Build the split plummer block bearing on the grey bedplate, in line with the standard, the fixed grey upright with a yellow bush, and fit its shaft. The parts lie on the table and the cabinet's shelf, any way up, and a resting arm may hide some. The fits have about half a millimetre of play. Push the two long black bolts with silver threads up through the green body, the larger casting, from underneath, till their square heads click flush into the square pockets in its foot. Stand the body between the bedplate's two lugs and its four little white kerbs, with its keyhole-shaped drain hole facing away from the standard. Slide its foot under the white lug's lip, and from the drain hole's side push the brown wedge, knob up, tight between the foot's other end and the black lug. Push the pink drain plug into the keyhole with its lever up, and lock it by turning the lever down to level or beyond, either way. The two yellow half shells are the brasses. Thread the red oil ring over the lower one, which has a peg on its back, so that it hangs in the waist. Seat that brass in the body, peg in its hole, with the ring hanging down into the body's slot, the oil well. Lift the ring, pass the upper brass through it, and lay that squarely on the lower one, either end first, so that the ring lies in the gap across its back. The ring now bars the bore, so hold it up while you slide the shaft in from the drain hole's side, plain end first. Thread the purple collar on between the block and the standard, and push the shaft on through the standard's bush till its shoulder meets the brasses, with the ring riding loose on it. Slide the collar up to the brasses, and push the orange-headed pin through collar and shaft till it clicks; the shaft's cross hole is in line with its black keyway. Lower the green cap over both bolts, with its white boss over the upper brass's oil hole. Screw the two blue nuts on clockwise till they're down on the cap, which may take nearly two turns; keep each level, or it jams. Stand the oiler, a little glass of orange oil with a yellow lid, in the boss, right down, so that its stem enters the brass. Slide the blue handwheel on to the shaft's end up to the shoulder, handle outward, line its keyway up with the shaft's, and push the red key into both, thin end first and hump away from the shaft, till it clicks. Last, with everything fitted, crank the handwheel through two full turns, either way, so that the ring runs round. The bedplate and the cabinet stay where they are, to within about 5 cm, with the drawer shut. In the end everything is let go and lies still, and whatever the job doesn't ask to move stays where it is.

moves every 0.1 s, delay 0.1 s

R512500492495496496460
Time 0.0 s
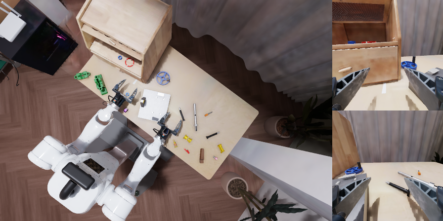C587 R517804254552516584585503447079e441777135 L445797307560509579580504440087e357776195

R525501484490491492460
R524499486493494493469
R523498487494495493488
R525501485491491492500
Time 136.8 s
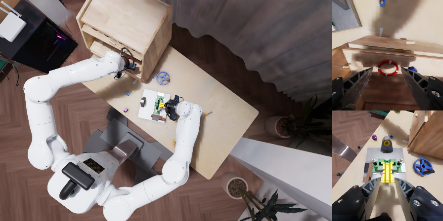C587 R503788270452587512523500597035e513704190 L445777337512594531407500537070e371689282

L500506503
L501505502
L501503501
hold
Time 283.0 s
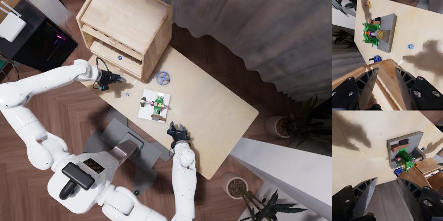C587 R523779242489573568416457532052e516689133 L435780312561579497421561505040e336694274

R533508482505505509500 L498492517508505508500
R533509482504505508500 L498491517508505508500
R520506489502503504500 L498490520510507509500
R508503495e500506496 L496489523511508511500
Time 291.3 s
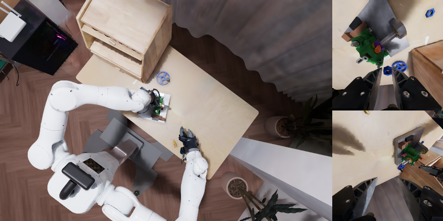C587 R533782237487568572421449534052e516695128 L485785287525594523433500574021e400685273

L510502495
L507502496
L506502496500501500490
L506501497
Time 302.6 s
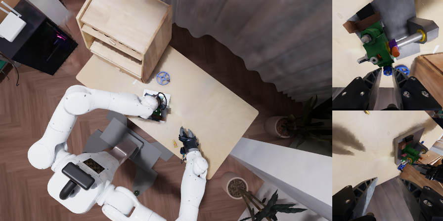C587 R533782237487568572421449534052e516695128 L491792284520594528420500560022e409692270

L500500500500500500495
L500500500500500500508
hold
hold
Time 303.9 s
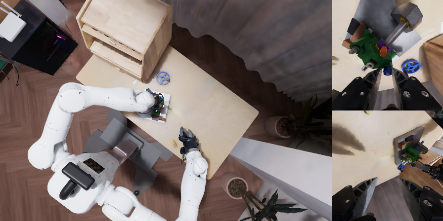C587 R533782237487568572421449534052e516695128 L491792284530594516456499590022e404690273

L500500500499518500500
L500500500499518500500
L500500500500517500500
L500500500500517499500
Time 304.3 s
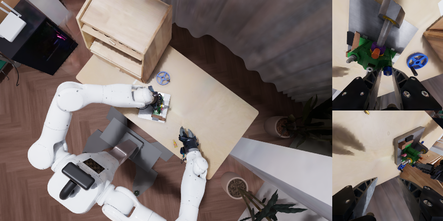C587 R533782237487568572421449534052e516695128 L491792284533594507482499598022e402690274

L500500500499518499500
L500500500499518500500
L500500500500518500500
L500500500500518500500
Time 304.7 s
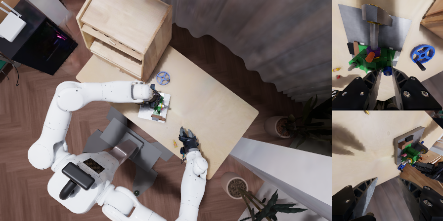C587 R533782237487568572421449534052e516695128 L491792284534594495514500599022e403690273

L500500500500518500500
L500500500500518500500
L500500500500518500500
L501500500500518500500
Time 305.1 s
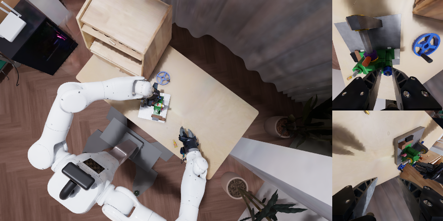C587 R533782237487568572421449534052e516695128 L491792284532594487537500593022e405690272

L501500500500519500500
L500501500500519500500
L500501500500518500500
L501500500500518500500
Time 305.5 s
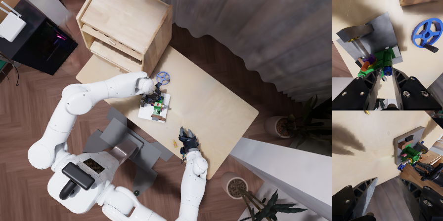C587 R533782237487568572421449534052e516695128 L491792284527594479562500579022e409693270

L501500500500518500500
L501500501500518500500
L500500501500518500500
L500501501500518500500
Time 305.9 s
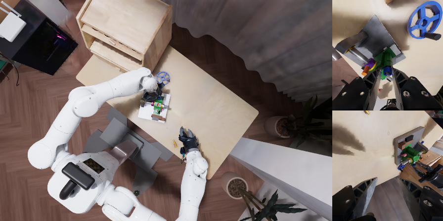C587 R533782237487568572421449534052e516695128 L491792284519594471583500556022e414698268

L501501501500510500500
L501500500
hold
hold
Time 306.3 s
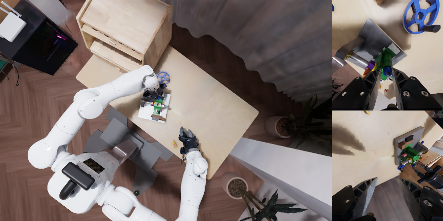C587 R533782237487568572421449534052e516695128 L491792284518594470586500552022e416701266

hold
L499500500500500500517
L500500500500500500517
L500500501500500500510
hold
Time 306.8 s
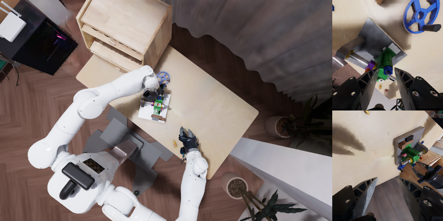C587 R533782237487568572421449534052e516695128 L491792284518594471586500551038e416701267

hold
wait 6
L500500500500492500500
L500500500500484500500
L498499499500482500500
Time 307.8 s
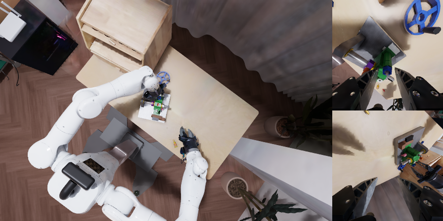C587 R533782237487568572421449534052e516695128 L491792284522594474577500564038e414698268

L498499497500483500500
L498499497499483501500
L499499498499482501500
L500499499500482500500
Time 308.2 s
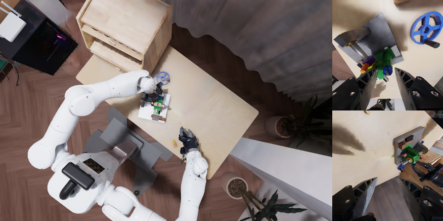C587 R533782237487568572421449534052e516695128 L491792284527594480559500581038e410693270

L499498498500482500500
L499498498500482500500
L499498498500483500500
L499499497499483500500
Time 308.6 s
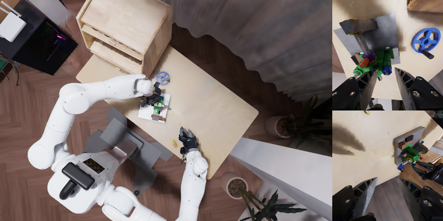C587 R533782237487568572421449534052e516695128 L491792284532594488535500594038e406689272

L499499498499482500500
L499498498500482500500
L500498498500483500500
L500498497500483500500
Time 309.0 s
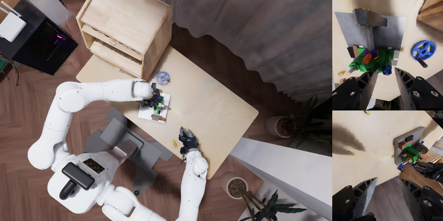C587 R533782237487568572421449534052e516695128 L491791284534594499504500600038e402689273

L500499498500482500500
L499501497499482500500
L499501498500483500500
L499500498500483500500
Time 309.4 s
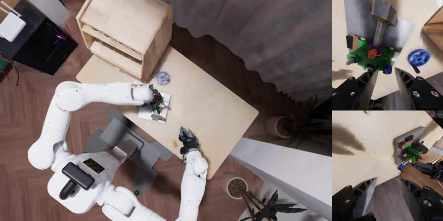C587 R533782237487568572421449534052e516695128 L491791285534594507480500598038e402689274

L500500497500483500500
L501500497500483500500
L501500496499483500500
L501500497500482500500
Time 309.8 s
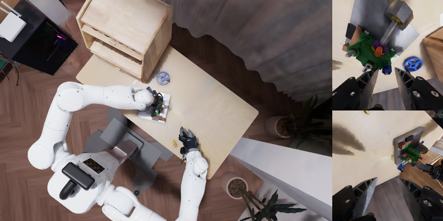C587 R533782237487568572421449534052e516695128 L491791285531594516454500589038e403690273

L501501498500482500500
L501501496500483500500
L501500499500483500500
L501499498500483500500
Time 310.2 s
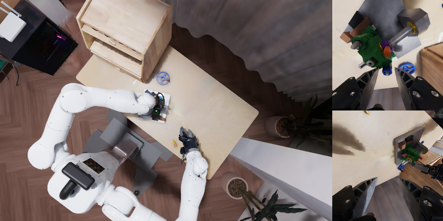C587 R533782237487568572421449534052e516695128 L491792284524594524429500570038e407691271

L501499500500482500500
L502500499500483500500
L502500499500482500500
L502500498500490500500
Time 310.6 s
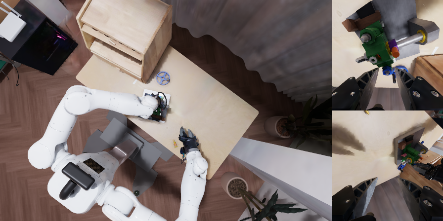C587 R533782237487568572421449534052e516695128 L491792284517594530414500550038e410693270

L502499499
hold
hold
L500499500500500500495
L500499501500500500495
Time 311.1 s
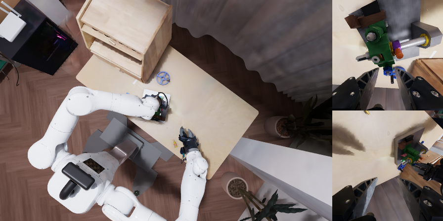C587 R533782237487568572421449534052e516695128 L491792284517594530413500550035e411694269

L500499501500500500495
hold
hold
hold
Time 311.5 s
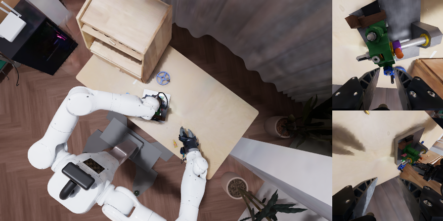C587 R533782237487568572421449534052e516695128 L491792284517594530413500550032e411694269

hold
L500499501500500500495
L500499500500500500495
L500500500500500500495
L500500500500500500495
L500500500500500500495
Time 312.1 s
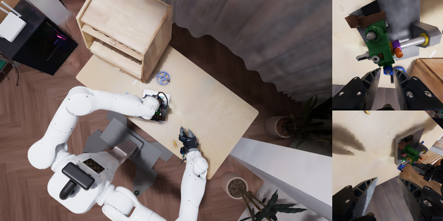C587 R533782237487568572421449534052e516695128 L491792284517594530413500550025e411693269

L500500500500500500495
L500500500500500500495
L500500500500500500495
L500500500500500500495
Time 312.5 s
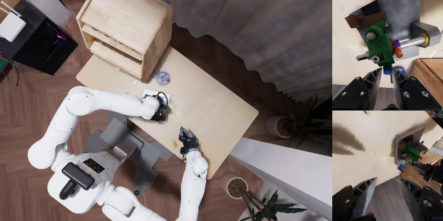C587 R533782237487568572421449534052e516695128 L491792284517594530413500550022e411693269

L500500500500500500495
L500500500500500500508
hold
hold
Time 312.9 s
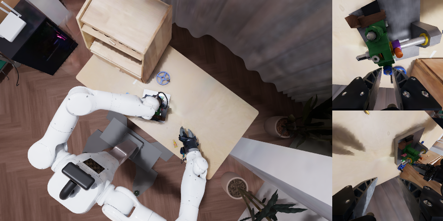C587 R533782237487568572421449534052e516695128 L491792284517594530413500550022e410693270

hold
L500500500500508500500
L500500500500516500500
L499501500500518500500
L499501499500518500500
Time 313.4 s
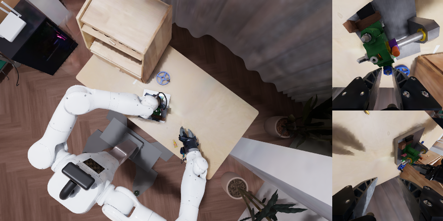C587 R533782237487568572421449534052e516695128 L491792284523594525426500568022e408692271

L499501499500519500500
L499500499500519500500
L499500499500518500500
L499501499500518500500
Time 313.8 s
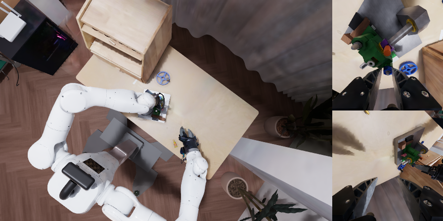C587 R533782237487568572421449534052e516695128 L491792284529594519445500584022e404690273

L499501500500518500500
L499501500500518500500
L499500500500518500500
L500500500500518500500
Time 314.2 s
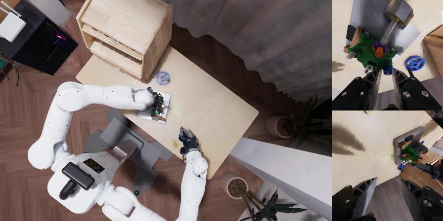C587 R533782237487568572421449534052e516695128 L491792284533594511471500596022e402690274

L500500500500518501500
L499501500499517501500
L500501500499517500500
L500501500500518500500
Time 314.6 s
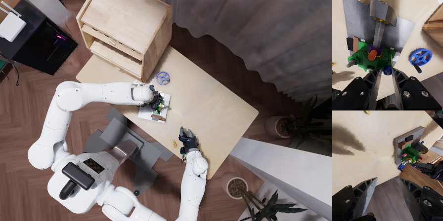C587 R533782237487568572421449534052e516695128 L491792284534594499501500600022e402690274

L500501500500518500500
L500500500500518500500
L500500500501518500500
L500501500501518500500
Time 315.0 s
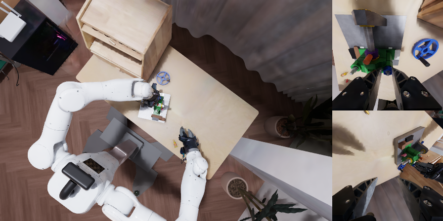C587 R533782237487568572421449534052e516695128 L491792284533594491525500597022e403690273

L500501500500518500500
L500501500500518500500
L500501501500519501500
L501501501500519501500
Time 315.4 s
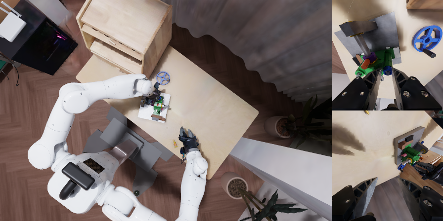C587 R533782237487568572421449534052e516695128 L491792284529594482551500586022e407691271

L501501501500518500500
L501500500500518500500
L501500500501518500500
L501501501501518500500
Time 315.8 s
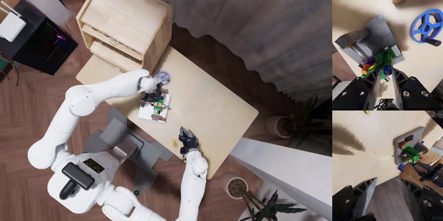C587 R533782237487568572421449534052e516695128 L491792284523594475573500569022e412696269

L501501500500518500500
L501500500500518500500
L501500500500510500500
hold
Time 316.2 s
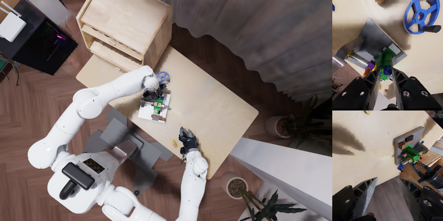C587 R533782237487568572421449534052e516695128 L491792284517594471586500551022e416701267

hold
hold
L501500499500500500517
L501500499500500500517
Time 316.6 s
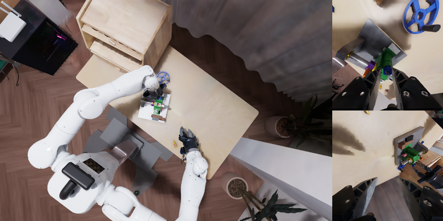C587 R533782237487568572421449534052e516695128 L491792284517594471586500551033e416701266

L500501499500500500510
hold
hold
hold
